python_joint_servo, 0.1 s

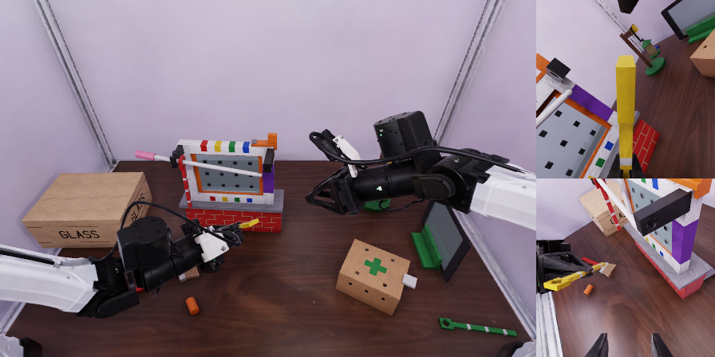R joints 37 78 67 -25 -26 -1, 275 -100 265, 33 79 -52, 83 -50 -24, 34. L joints -57 84 30 46 -10 44, 253 60 194, 67 -73 -13, -58 -41 -70, 6. Camera -158 -20 663, 77 2 -64, 2 -100 -1
right.servo_j([0.653, 1.361, 1.175, -0.430, -0.450, -0.012])
right.gripper.move(0.034)
left.servo_j([-1.001, 1.460, 0.527, 0.802, -0.172, 0.760])
left.gripper.move(0.006)

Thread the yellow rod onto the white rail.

right.servo_j([0.596, 1.391, 1.095, -0.116, -0.573, -0.110])
right.gripper.move(0.033)
left.servo_j([-1.056, 1.622, 0.586, 1.023, -0.402, 0.625])
left.gripper.move(0.000)
